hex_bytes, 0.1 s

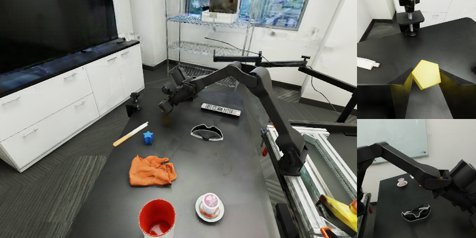R -73 532 808, -66 67 33, 45 0 89, 34. Camera 581, 0 61 79, 100 0 0

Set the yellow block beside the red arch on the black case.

8188007EB800800800B40
